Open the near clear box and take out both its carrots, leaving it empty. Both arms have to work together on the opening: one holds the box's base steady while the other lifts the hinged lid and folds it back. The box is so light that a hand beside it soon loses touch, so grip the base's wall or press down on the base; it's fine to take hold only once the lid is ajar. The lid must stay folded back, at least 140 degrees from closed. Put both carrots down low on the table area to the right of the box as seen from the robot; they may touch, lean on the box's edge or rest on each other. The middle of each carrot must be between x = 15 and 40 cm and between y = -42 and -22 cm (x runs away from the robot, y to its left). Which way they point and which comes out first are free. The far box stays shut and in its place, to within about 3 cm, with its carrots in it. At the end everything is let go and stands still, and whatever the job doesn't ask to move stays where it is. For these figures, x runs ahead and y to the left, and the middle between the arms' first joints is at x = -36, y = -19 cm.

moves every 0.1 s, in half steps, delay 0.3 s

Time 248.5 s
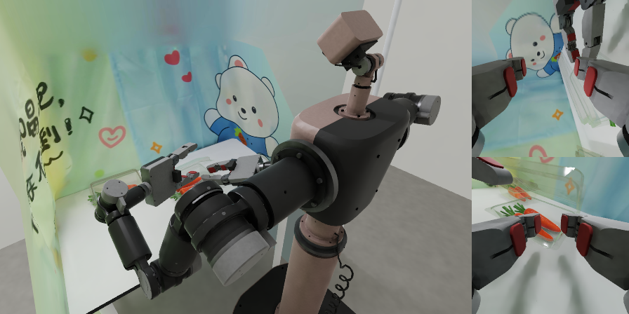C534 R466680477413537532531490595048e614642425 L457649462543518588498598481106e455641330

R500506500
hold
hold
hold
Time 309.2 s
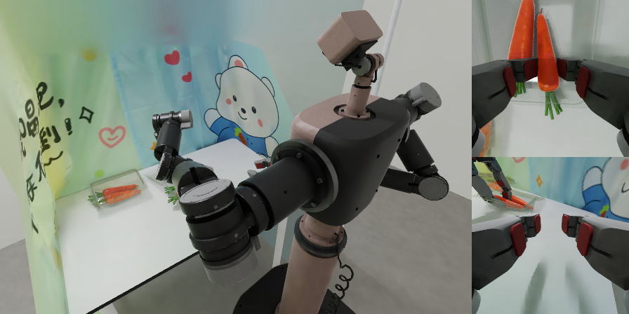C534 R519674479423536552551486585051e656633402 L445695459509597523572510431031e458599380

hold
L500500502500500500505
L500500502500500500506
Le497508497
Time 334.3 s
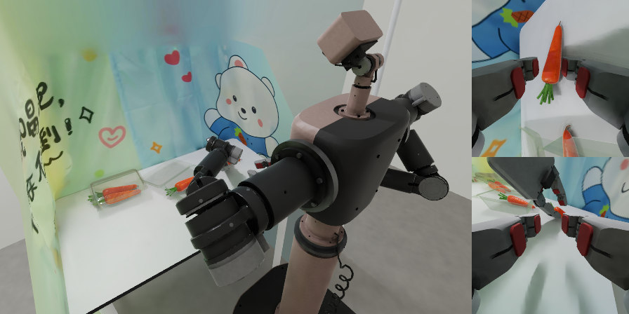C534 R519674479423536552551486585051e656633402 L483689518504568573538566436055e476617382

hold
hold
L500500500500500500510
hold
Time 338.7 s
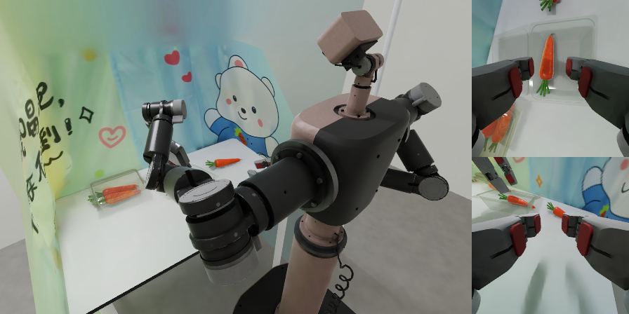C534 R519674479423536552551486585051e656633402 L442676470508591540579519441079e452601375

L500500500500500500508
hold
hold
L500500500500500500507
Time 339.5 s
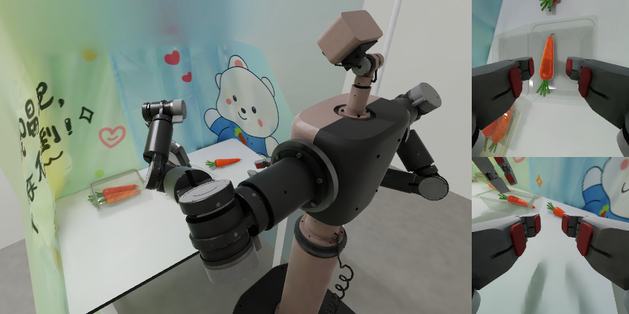C534 R519674479423536552551486585051e656633402 L442676470508591540579519441078e452601375

L500500500500500500506
hold
hold
L500500500500500502509
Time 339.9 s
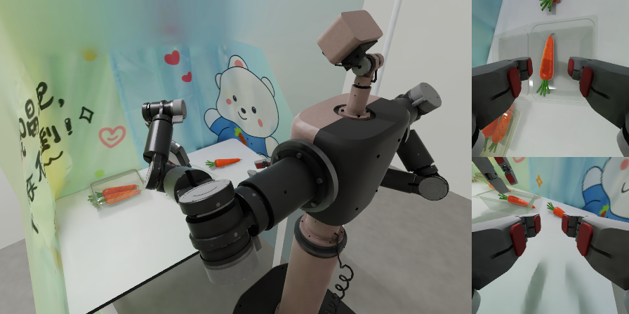C534 R519674479423536552551486585051e656633402 L442676470508591540579519441081e452601375

hold
hold
L500500500500500500508
hold
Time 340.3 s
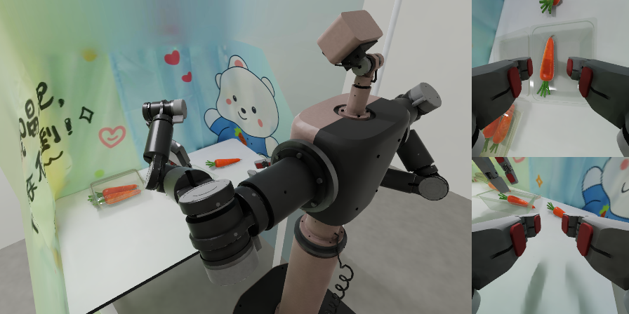C534 R519674479423536552551486585051e656633402 L443675471508591541578520441075e452602375

hold
L500500500500500500507
hold
hold
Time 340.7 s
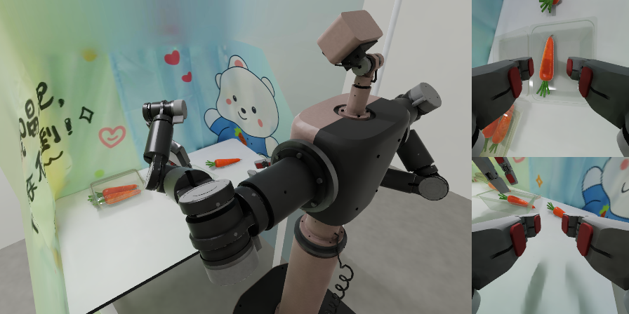C534 R519674479423536552551486585051e656633402 L443675470508591541579519441083e452602375

hold
hold
L500500500500500500505
hold
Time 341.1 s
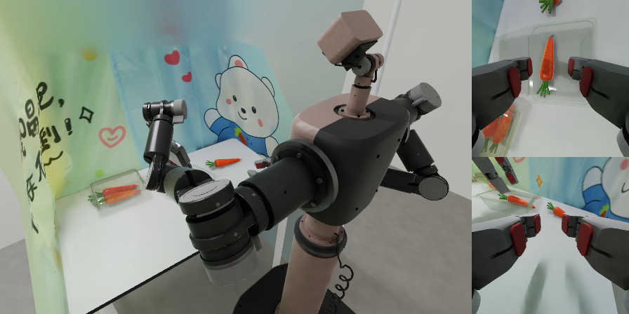C534 R519674479423536552551486585051e656633402 L443675470508591541579519441075e452602375

hold
L500500500500500500509
hold
hold
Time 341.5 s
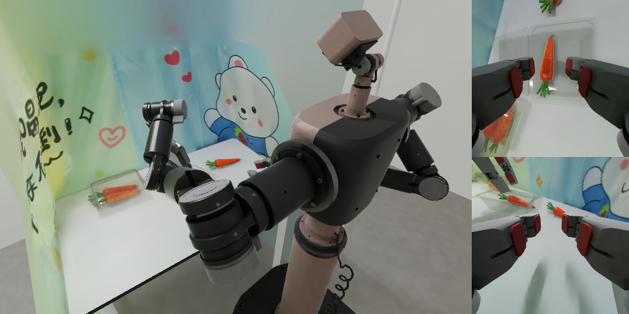C534 R519674479423536552551486585051e656633402 L443675470508591541579519441083e452602375

L500500500500500500508
hold
hold
hold
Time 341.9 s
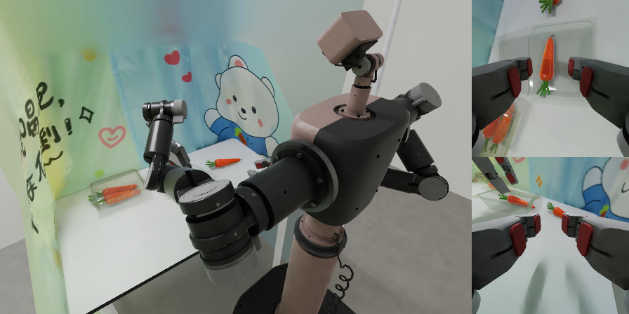C534 R519674479423536552551486585051e656633402 L443675470508591541579519441077e452602375

hold
L500500500500500500506
hold
hold
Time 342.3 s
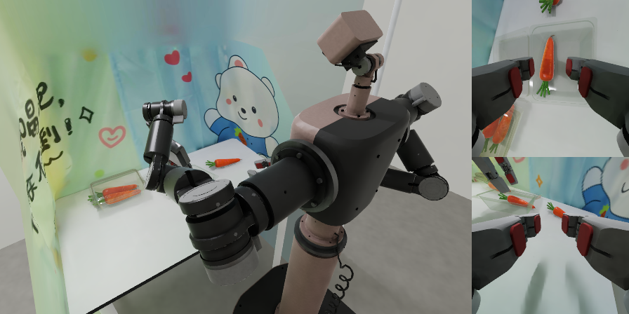C534 R519674479423536552551486585051e656633402 L443675470508591541579519441084e452602375

L500500500500500500509
hold
hold
hold
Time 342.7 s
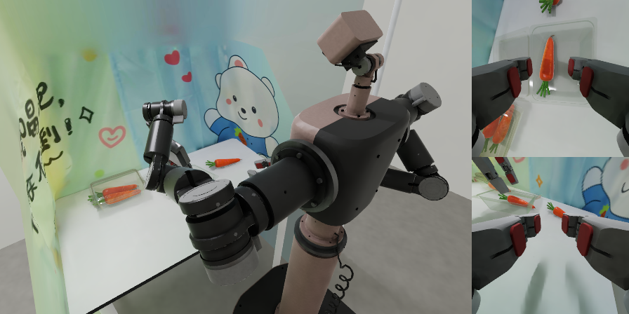C534 R519674479423536552551486585051e656633402 L443675470508591541579519441077e452602375

hold
L500500500500500500505
hold
hold
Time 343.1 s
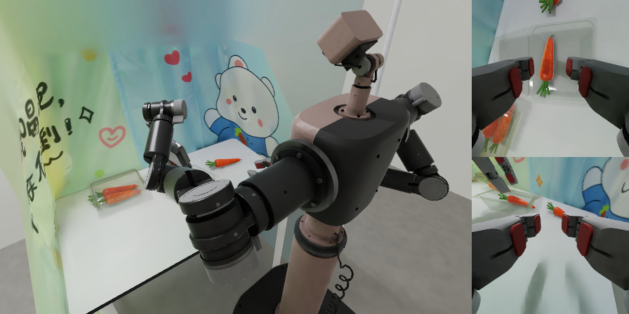C534 R519674479423536552551486585051e656633402 L443675470508591541579519441083e452602375

L500500500500500500509
hold
hold
L500500500500500500508
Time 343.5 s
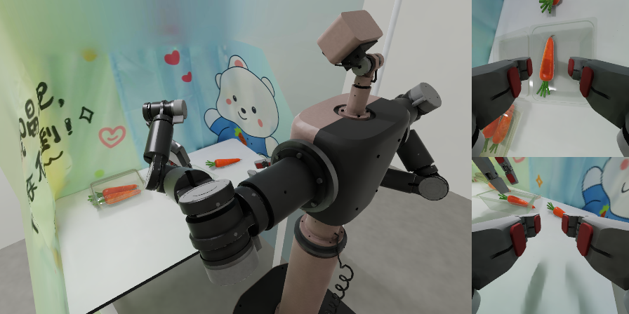C534 R519674479423536552551486585051e656633402 L443675470508591541579519441080e452602375

hold
hold
hold
hold
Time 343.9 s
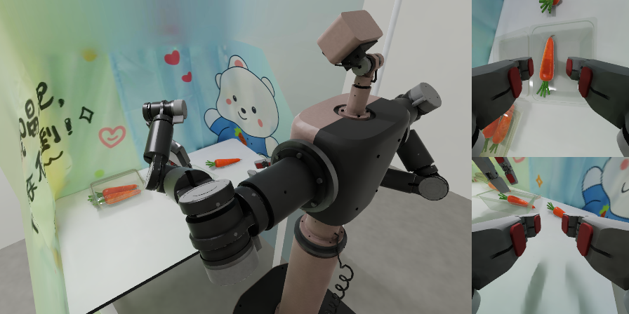C534 R519674479423536552551486585051e656633402 L443675470508591541579519441079e452602375

L500500500500500500507
hold
hold
L500500500500500500507
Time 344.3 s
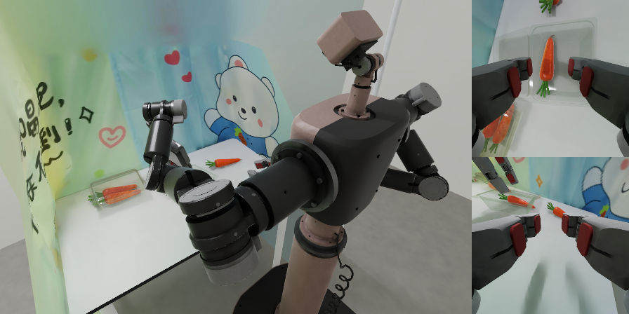C534 R519674479423536552551486585051e656633402 L443675470508591541579519441080e452602375

hold
hold
L500500500500500500506
hold
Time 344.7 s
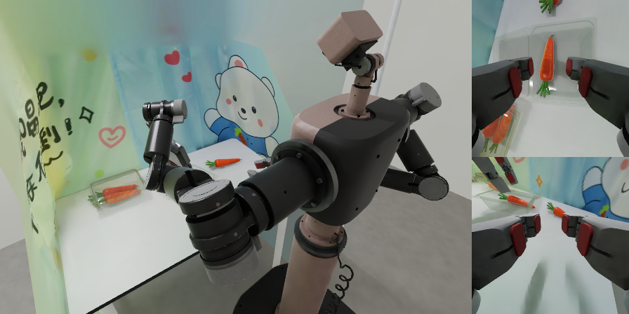C534 R519674479423536552551486585051e656633402 L443675470508591541579519441079e452602375

L500500500500500500505
hold
hold
L500500500500500500509
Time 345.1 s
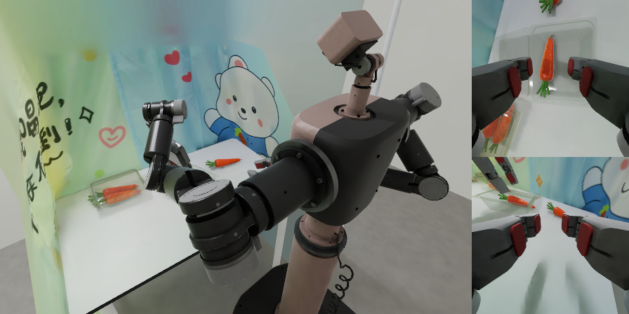C534 R519674479423536552551486585051e656633402 L443675470508591541579519441082e452602375

hold
hold
L500500500500500500508
hold
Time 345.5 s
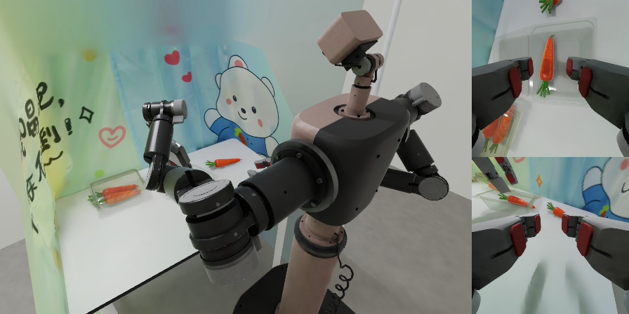C534 R519674479423536552551486585051e656633402 L443675470508591541579519441077e452602375

hold
hold
hold
L500500500500500500505
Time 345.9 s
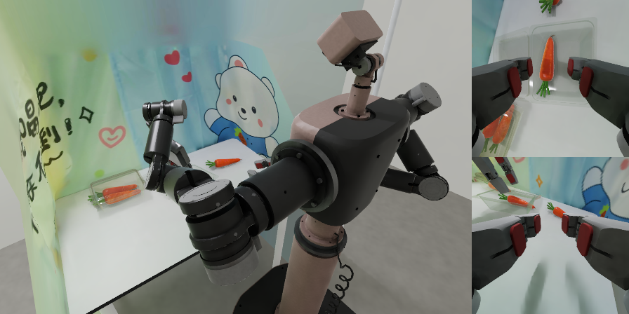C534 R519674479423536552551486585051e656633402 L443675470508591541579519441082e452602375

hold
hold
L500500500500500500509
hold
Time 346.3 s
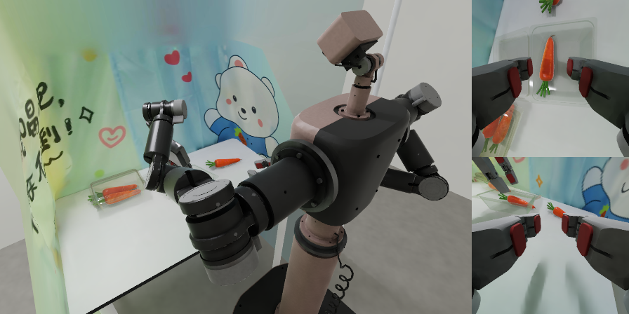C534 R519674479423536552551486585051e656633402 L443675470508591541579519441074e452602375

hold
L500500500500500500506
hold
hold
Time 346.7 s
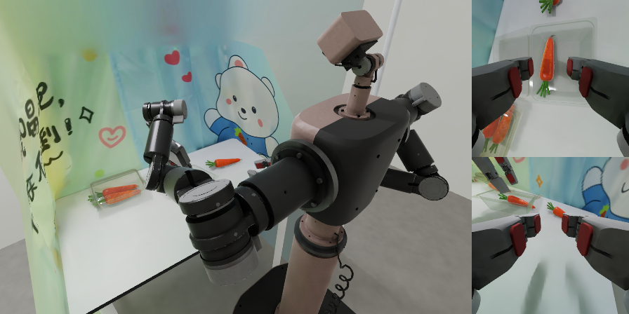C534 R519674479423536552551486585051e656633402 L443675470508591541579519441081e452602375

hold
hold
L500500500500500500505
hold
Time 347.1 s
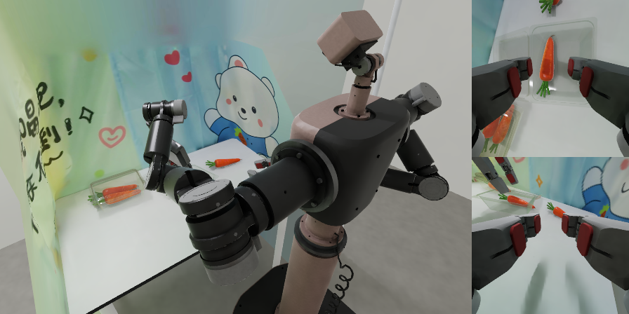C534 R519674479423536552551486585051e656633402 L443675470508591541579519441079e452602375

hold
L500500500500500500508
hold
hold
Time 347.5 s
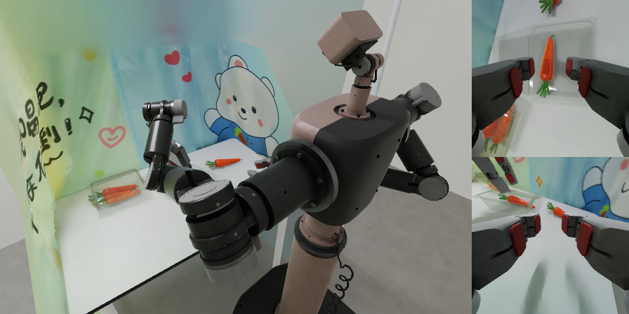C534 R519674479423536552551486585051e656633402 L443675470508591541579519441079e452602375

L500500500500500500508
hold
hold
L500500500500500500507
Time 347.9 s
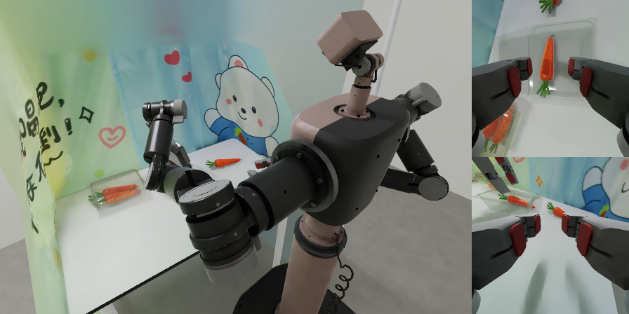C534 R519674479423536552551486585051e656633402 L443675470508591541579519441078e452602375

hold
L502500500500500500505
hold
hold
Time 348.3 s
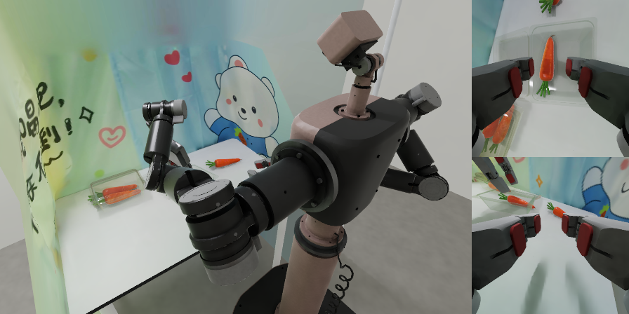C534 R519674479423536552551486585051e656633402 L443675470508591541579519441081e452602375

L500502500500500500508
hold
hold
L500500500500500500509
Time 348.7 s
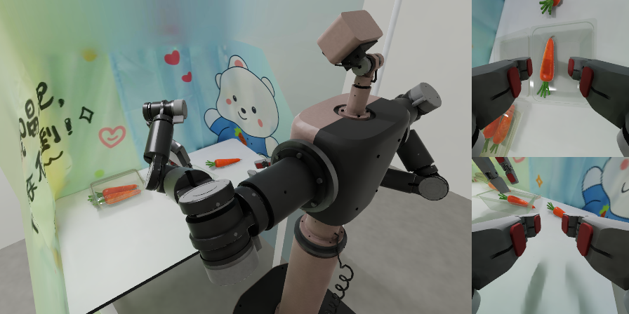C534 R519674479423536552551486585051e656633402 L443675471508591541579520441082e452602375

hold
hold
L500500500500500500506
hold
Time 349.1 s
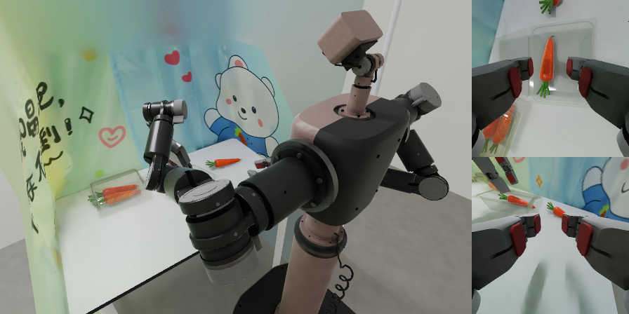C534 R519674479423536552551486585051e656633402 L443675471508591541579520441078e452602375

hold
hold
hold
L500500500500500500508
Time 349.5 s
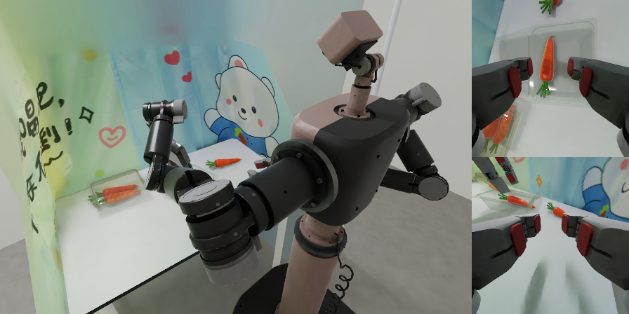C534 R519674479423536552551486585051e656633402 L443675471508591541579520441083e452602375

hold
hold
L500500500500500500508
hold
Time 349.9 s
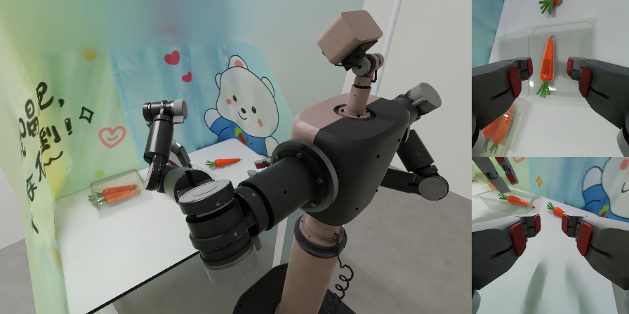C534 R519674479423536552551486585051e656633402 L443675471508591541579520441075e452602375

hold
L500500500500500500506
hold
hold
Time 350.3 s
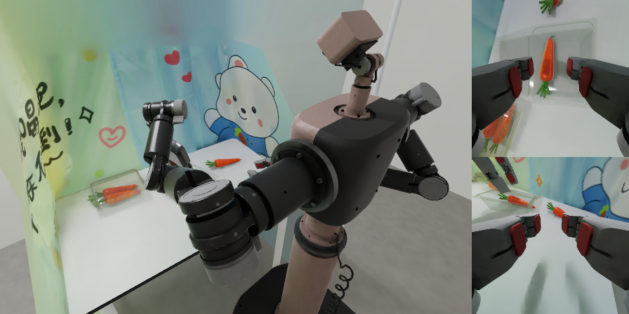C534 R519674479423536552551486585051e656633402 L443675471508591541579520441083e452602375

hold
hold
L500500500500500500508
hold
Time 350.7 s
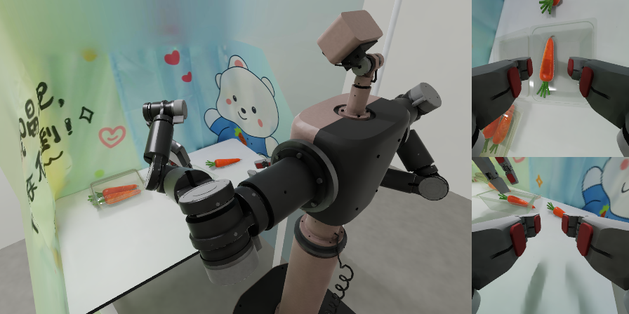C534 R519674479423536552551486585051e656633402 L443675471508591541579520441078e452602375

hold
L500500500500500500509
hold
hold
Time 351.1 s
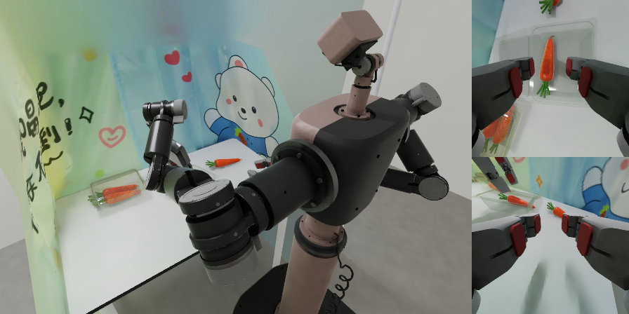C534 R519674479423536552551486585051e656633402 L443675471508591541579520441084e452602375

hold
hold
L500500500500500500507
hold
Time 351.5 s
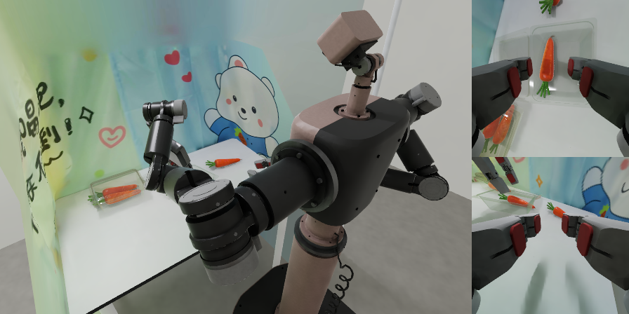C534 R519674479423536552551486585051e656633402 L443675471508591541579520441073e452602375

hold
L500500500500500500509
hold
hold
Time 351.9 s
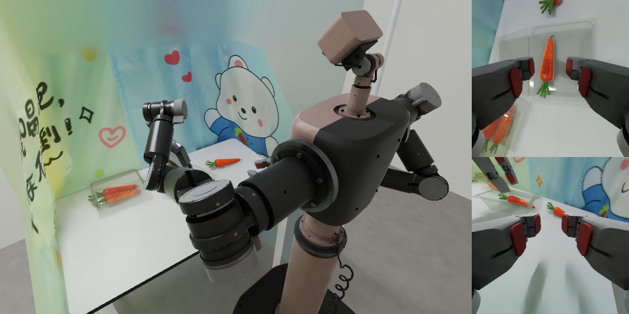C534 R519674479423536552551486585051e656633402 L443675471508591541579520441079e452602375

L500500500500500500505
hold
L500500500500500500506
hold
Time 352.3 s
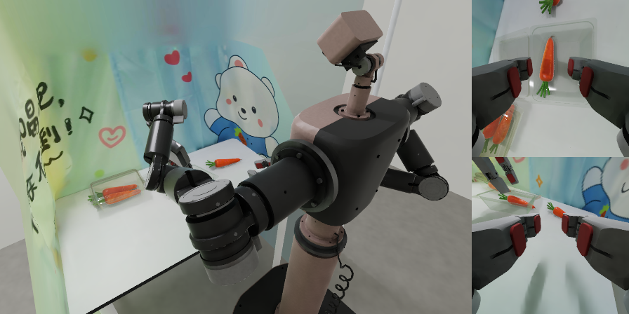C534 R519674479423536552551486585051e656633402 L443675471508591541579520441079e452602375

hold
L500500500500500500510
hold
hold
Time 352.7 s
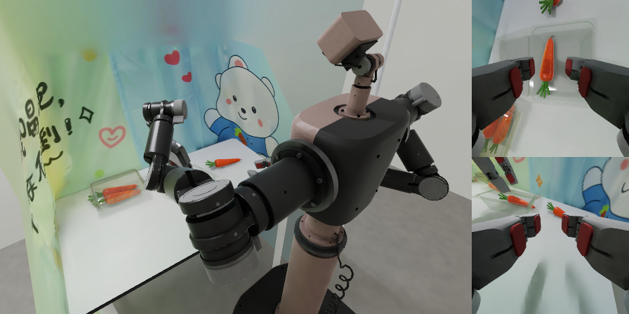C534 R519674479423536552551486585051e656633402 L443675471508591541579520441084e452602375

L500500500500500500506
hold
hold
hold
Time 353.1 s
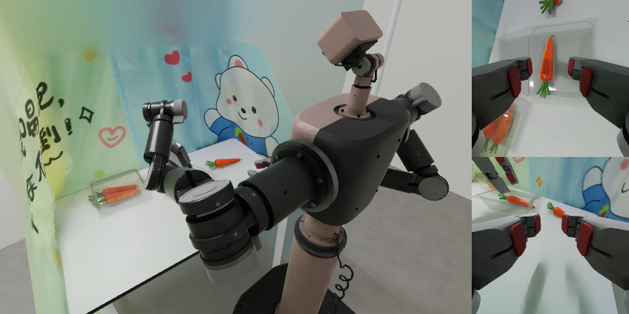C534 R519674479423536552551486585051e656633402 L443675471508591541579520441075e452602375

hold
L500500500500500500508
hold
hold
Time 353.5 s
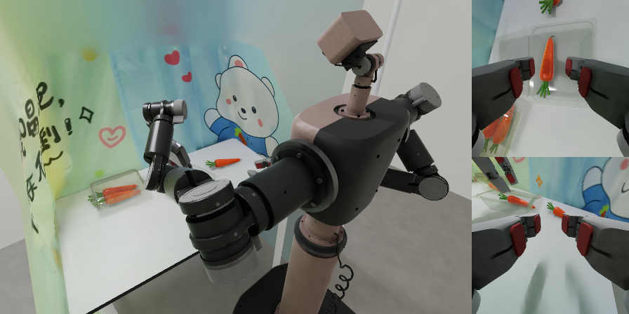C534 R519674479423536552551486585051e656633402 L443675471508591541579520441078e452602375

L500500500500500500509
hold
L493510506496500507491
L488522509489502515500
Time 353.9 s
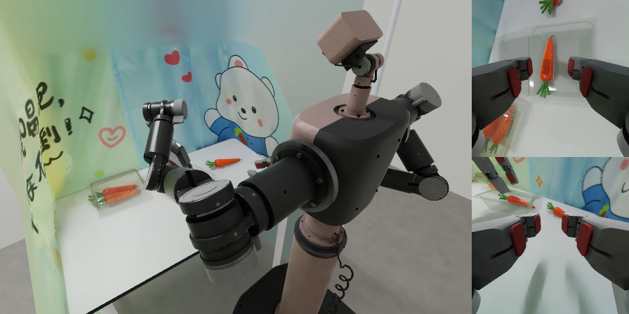C534 R519674479423536552551486585051e656633402 L443675471508591541579520441079e453601375

L489524513488502517494
L490524511488502517490
L494530508493502512512
L497538505499502504491
